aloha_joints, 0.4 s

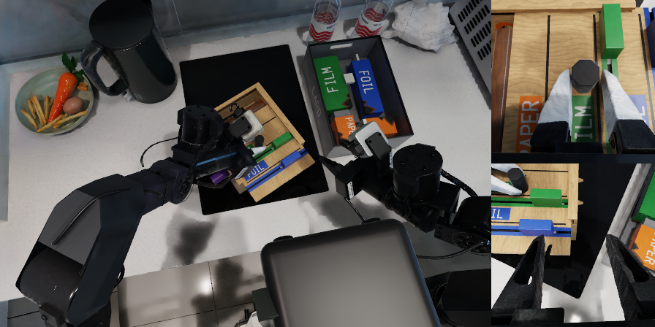R joints 38 76 -25 -30 -19 0, 304 -173 187, 76 31 -57, 37 -93 -1, 44. L joints -38 120 -76 -12 -19 30, 390 -43 113, 26 -75 -61, -94 -33 0, 20. Camera 162 40 743, 29 -7 -96, -24 -97 0
[-0.661, 2.088, -1.329, -0.214, -0.332, 0.518, 0.19, 0.658, 1.331, -0.431, -0.531, -0.328, -0.003, 0.43]

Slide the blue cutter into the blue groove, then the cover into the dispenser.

[-0.629, 2.111, -1.386, -0.182, -0.356, 0.531, 0.00, 0.658, 1.331, -0.431, -0.531, -0.328, -0.003, 0.42]
